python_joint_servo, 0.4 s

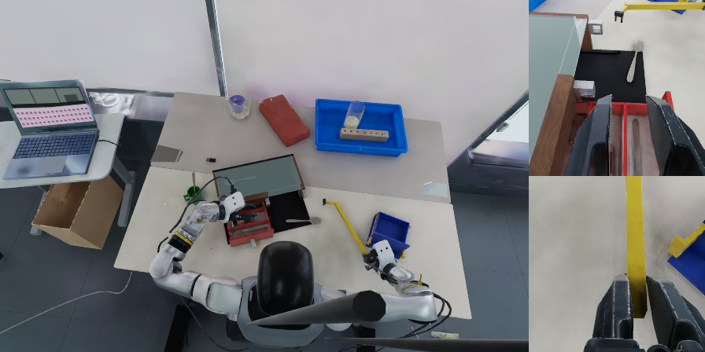R joints 53 -108 13 -3 85 -35 26, 191 -293 44, 61 38 -69, 47 -88 -6, 12. L joints -30 71 -20 -15 -55 27 -47, 281 90 146, 30 -84 -45, -94 -34 1, 23. Camera -101 41 1093, 48 2 -88, 7 -100 1
right.servo_j([0.930, -1.883, 0.232, -0.059, 1.488, -0.605, 0.448])
right.gripper.move(0.012)
left.servo_j([-0.520, 1.247, -0.346, -0.267, -0.966, 0.464, -0.825])
left.gripper.move(0.023)

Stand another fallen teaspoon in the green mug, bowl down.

right.servo_j([0.826, -1.788, 0.214, -0.102, 1.516, -0.392, 0.499])
right.gripper.move(0.000)
left.servo_j([-0.780, 1.027, -0.545, -0.183, -0.929, 0.690, -0.738])
left.gripper.move(0.024)
